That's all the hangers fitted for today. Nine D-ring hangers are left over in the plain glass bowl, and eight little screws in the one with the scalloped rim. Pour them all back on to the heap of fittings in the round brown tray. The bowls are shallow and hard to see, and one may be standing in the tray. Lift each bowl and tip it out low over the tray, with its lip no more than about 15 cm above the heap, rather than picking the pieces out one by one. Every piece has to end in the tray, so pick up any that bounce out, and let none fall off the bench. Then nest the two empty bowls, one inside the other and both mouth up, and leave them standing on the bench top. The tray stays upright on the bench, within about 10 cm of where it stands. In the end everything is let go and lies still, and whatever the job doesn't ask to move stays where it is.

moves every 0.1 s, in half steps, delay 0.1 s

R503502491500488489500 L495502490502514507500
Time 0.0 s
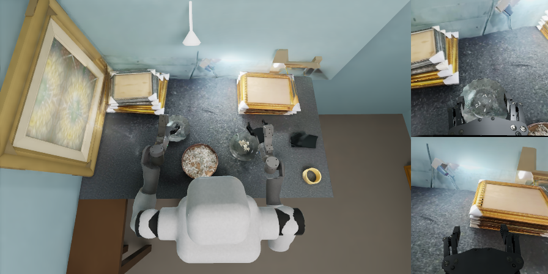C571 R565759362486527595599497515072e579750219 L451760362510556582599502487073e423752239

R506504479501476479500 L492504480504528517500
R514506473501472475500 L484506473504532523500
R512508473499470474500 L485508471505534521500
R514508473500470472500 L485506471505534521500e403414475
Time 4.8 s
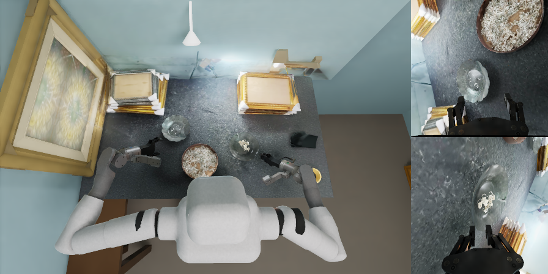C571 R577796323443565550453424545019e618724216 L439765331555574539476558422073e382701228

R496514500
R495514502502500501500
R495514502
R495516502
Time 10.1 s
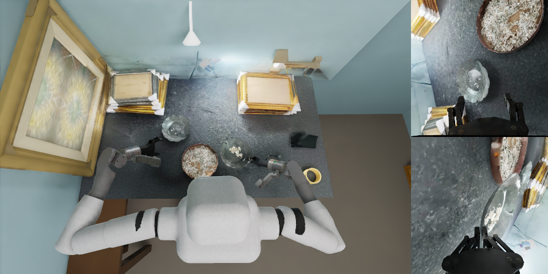C571 R555794317430564533440423523003e619725223 L439765331555574539476558422073e382701228

R457498471502478501497e515490523
R449500464504470500497e518488532
R455500471503476499497
R455500473500476500497
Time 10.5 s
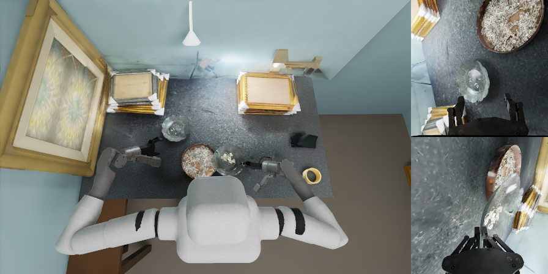C571 R546794310426564521437423511003e622724227 L439765331555574539476558422073e382701228

R445500465500470500497
R455500473500478500497e509498538
R453496476492478499497e509500550
R449498466485472494497
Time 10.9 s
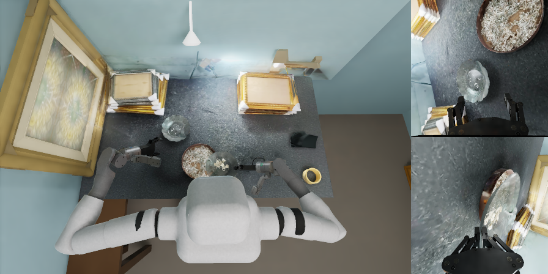C571 R537794303424564507436424501003e622726233 L439765331555574539476558422073e382701228

R435494463483468494497
R432494466482468496497e480522582
R457494484492480499497e497500565
R474496488489496494497
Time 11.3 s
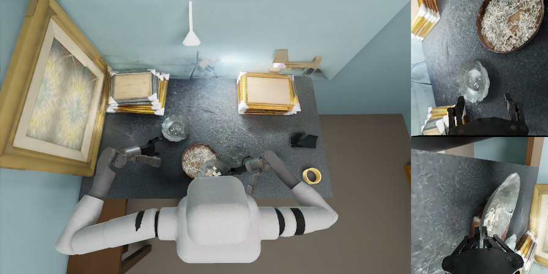C571 R525793296427566484433426497003e619729245 L439765331555574539476558422073e382701228

R475496480480506490497
R467490473477514494497
R470490478477522494497e508488514
R474490478475522493497e507490509
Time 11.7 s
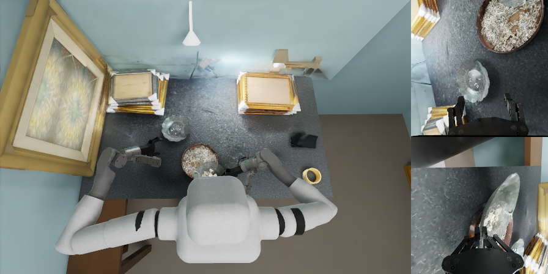C571 R520792292429567480430430513003e620729251 L439765331555574539476558422073e382701228

R475490480472522494497
R471490485474524497497
R469490486473522498497
R470490484472522500497
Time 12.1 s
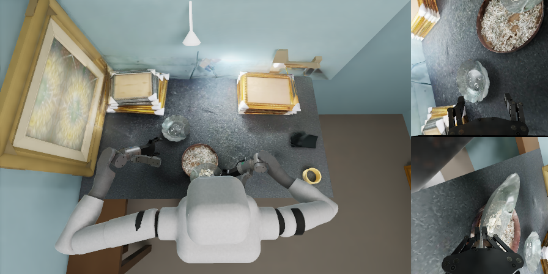C571 R515790290428566480432438539003e620728251 L439765331555574539476558422073e382701228

R470492489472524500497
R472488494474524501497
R471482498473522503497
R473478503475522505497
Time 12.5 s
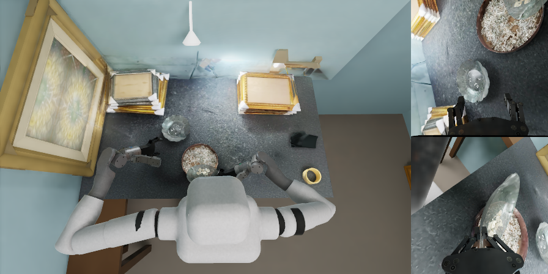C571 R510788288424562480441448562003e619730250 L439765331555574539476558422073e382701228

R476480506476522506497
R478482507476522506497
R478480509476522508497
R481478512476522508497
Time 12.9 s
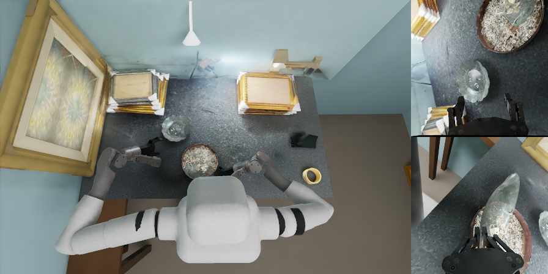C571 R505784290419556483455458579003e617731249 L439765331555574539476558422073e382701228

R484478513476522508497
R486478514477522511497
R487480512477522511497
R491482514477522511497
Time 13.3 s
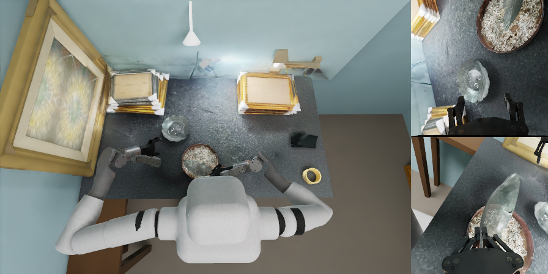C571 R502779293413548488471471591003e617732247 L439765331555574539476558422073e382701228

R491482514478522513497
R494482515480522514497
R495484513480522514497
R498492506486514508497
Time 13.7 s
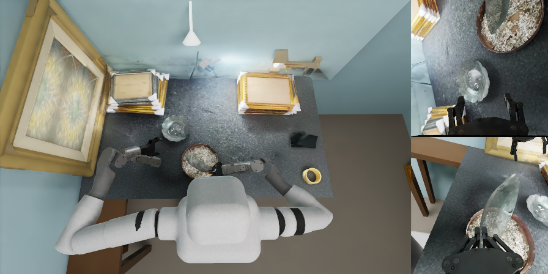C571 R501775297408538496489483598003e616733244 L439765331555574539476558422073e382701228

R499500497495504502497
R497498497
R497498497
R499498497
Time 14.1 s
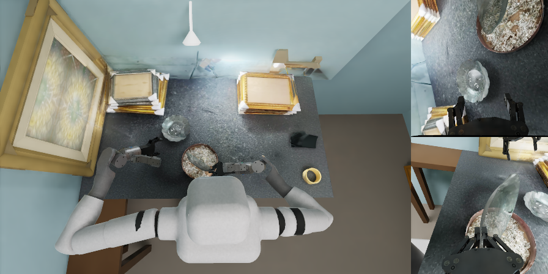C571 R501774297407536498493487599003e616733242 L439765331555574539476558422073e382701228

hold
R499498497
R497498497
R497498497
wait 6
R507502522510502489497
R513504545523506479497
R518504560529508474497
R518506560529506474497
R516510559528506472497
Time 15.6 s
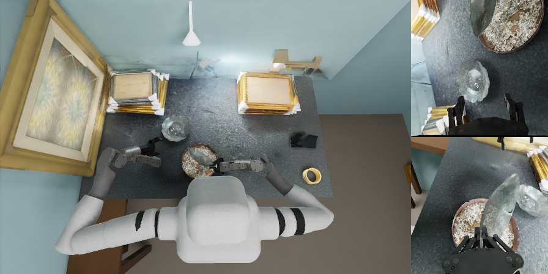C571 R503776305413549508494474596003e617732244 L439765331555574539476558422073e382701228

R516512561528508472497
R514512561529508474497
R514514561528506476497
R514518559526506476497
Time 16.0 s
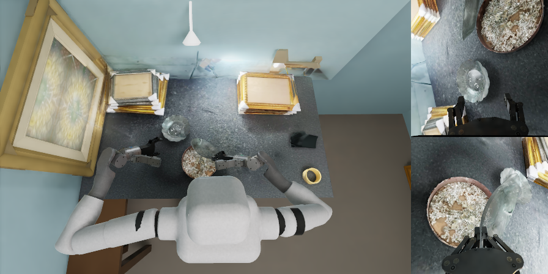C571 R507780317425562523491457590003e616733249 L439765331555574539476558422073e382701228

R518520562527508474497
R517522564529508474497
R517520564529508474497
R518522562527508474497
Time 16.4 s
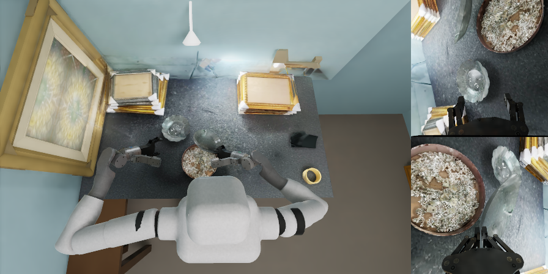C571 R510785329439569539486442580003e614734253 L439765331555574539476558422073e382701228

R517522564527508474497
R518522566527508474497
R520522567529508474497
R522526568529508474497
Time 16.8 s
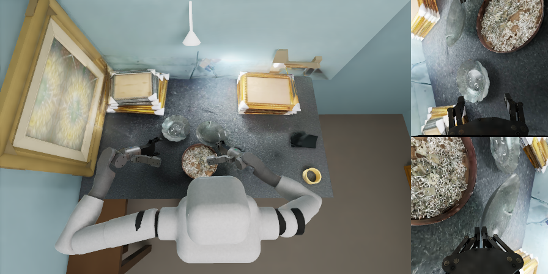C571 R514790341455570555477431569003e609737258 L439765331555574539476558422073e382701228

R522532566527508474497
R514520543517504483497
R510528531514504486497
R514542537519506484497
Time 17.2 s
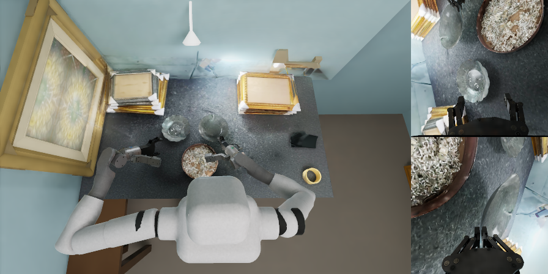C571 R517796351467567567469426559003e605739262 L439765331555574539476558422073e382701228

R511548528510504489497
R507540515
R507528509
R506522507
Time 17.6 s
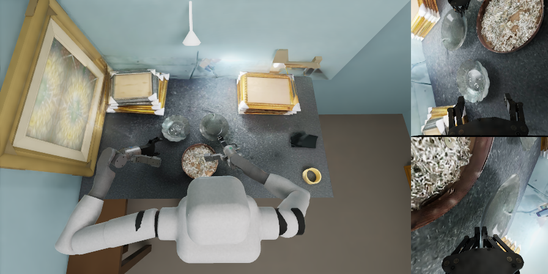C571 R518804355472565571465424556003e601742263 L439765331555574539476558422073e382701228

R505516504
R504512506
R505506504502502501516
R505502504502502501516
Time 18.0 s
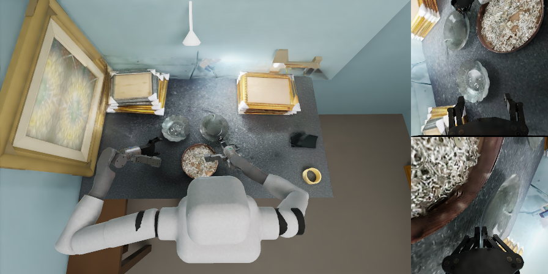C571 R518807355472565571466424555004e600743263 L439765331555574539476558422073e382701228

R505502504501502498513
R506502502
R507502503
R507502505
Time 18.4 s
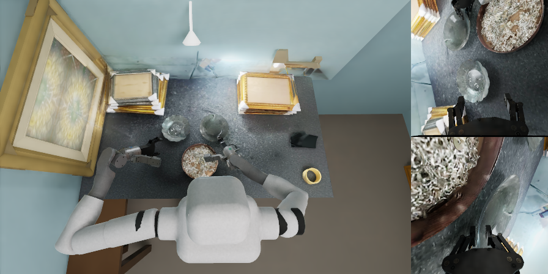C571 R518807355472564571466424555018e600743262 L439765331555574539476558422073e382701228

R507502505
R510496495
R515488488
R521480473
R522474463
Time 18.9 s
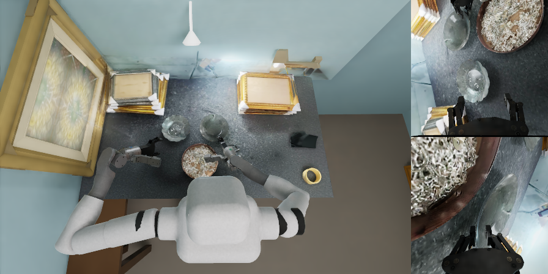C571 R519805353472564571466424555018e601742261 L439765331555574539476558422073e382701228

R521466461
R520460463
R519456471
R517454477
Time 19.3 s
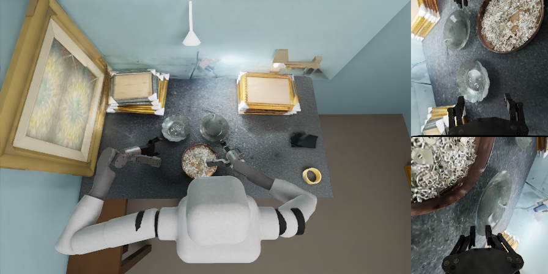C571 R521797345472564571466424555018e607739258 L439765331555574539476558422073e382701228

R513454488
R511456493
R508474501
R509490505
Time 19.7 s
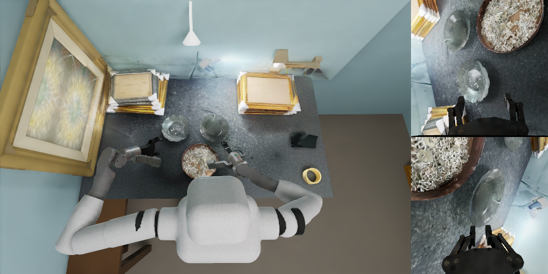C571 R522789342472565571466424556018e611736257 L439765331555574539476558422073e382701228

R509500505
R509500505
R509500505
R509500505
R509500505
R507500505
R505500504
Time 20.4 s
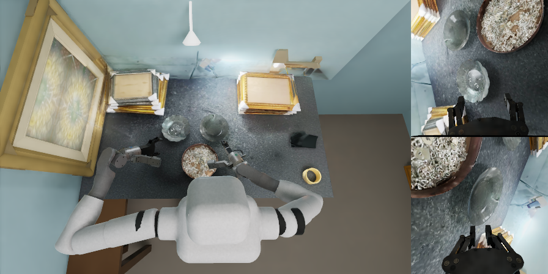C571 R523789342472564571466424555018e611736257 L439765331555574539476558422073e382701228

hold
hold
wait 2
R479482505499490502500
R458464510499480504500
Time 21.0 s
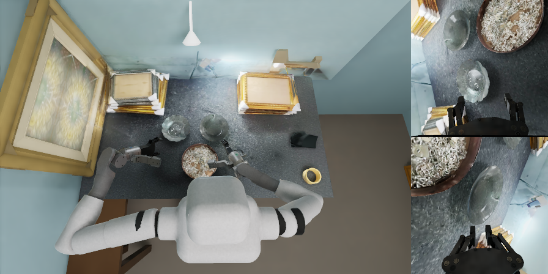C571 R523788343472565571465424555018e611736258 L439765331555574539476558422073e382701228

R441464521499478504500
R431478524499478504500
R428486520499478504500
R431496519499478502500
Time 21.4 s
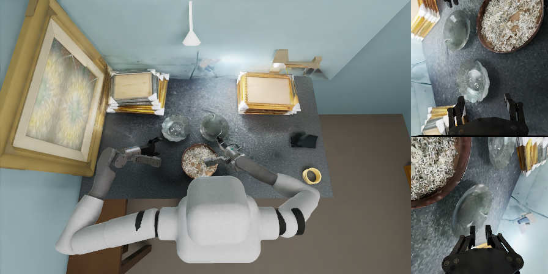C571 R511783346460565565459424550018e608736264 L439765331555574539476558422073e382701228

R427502520499476504500
R428506520497478503500
R430510521497478503500
R428516520499476504500
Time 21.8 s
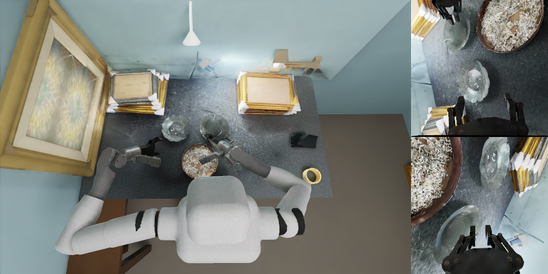C571 R498784350449565556452424545018e601738272 L439765331555574539476558422073e382701228

R433518520499478504500
R435526519497478501500
R440530518497478501500
R449530515497482501500
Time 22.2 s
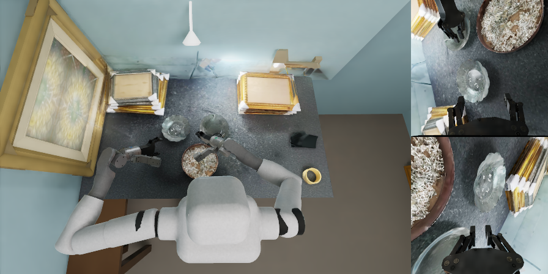C571 R484789354439565546447424537018e592739279 L439765331555574539476558422073e382701228

R471520509499490502500
R477520504499492502500
R480524503497492501500
R480522503497492501500
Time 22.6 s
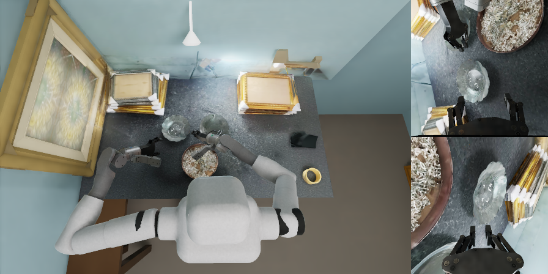C571 R479793356435564541445423534018e586739283 L439765331555574539476558422073e382701228

R484518503499494502500
R487514500
R490512498
R490512498
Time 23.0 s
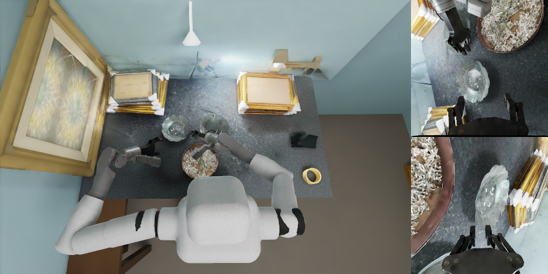C571 R476797357434564539445423533018e583739284 L439765331555574539476558422073e382701228

R491514497
R491514497
R491512497
R493508495
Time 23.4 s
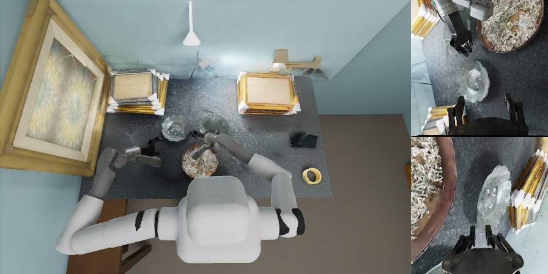C571 R476799358434564539445423532018e582739284 L439765331555574539476558422073e382701228

R496504494
R496502494
R496502494
R496502494
R496502494
R497502497
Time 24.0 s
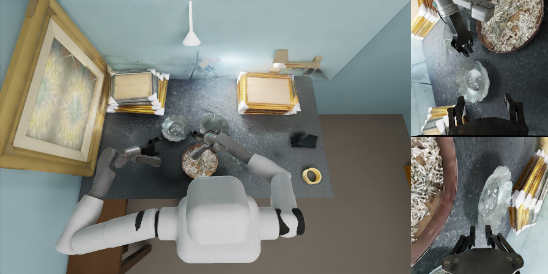C571 R475800358434564539445423532018e581739284 L439765331555574539476558422073e382701228

hold
hold
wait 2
R486510503
R474522507
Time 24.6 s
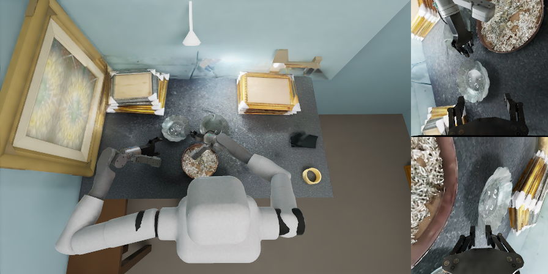C571 R475800358433564538445423532018e580739284 L439765331555574539476558422073e382701228

R471524510
R475522514
R480518514
R483514511
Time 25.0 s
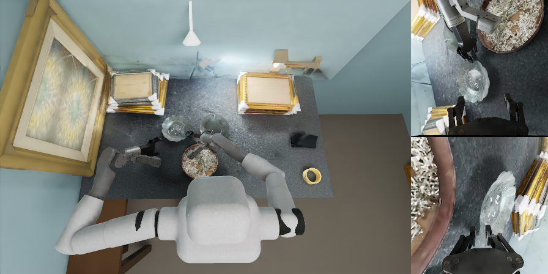C571 R469805359433564538445423532018e574740286 L439765331555574539476558422073e382701228

R488510510
R490508509
R495504507501498498482
R499500504501498498482
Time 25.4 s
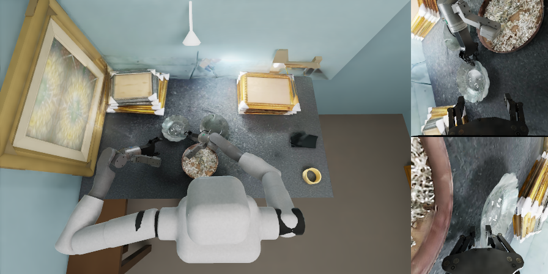C571 R467808360433564538445423532014e570740287 L439765331555574539476558422073e382701228

R500496504500500500490
R501498503
R501498503
R501498503
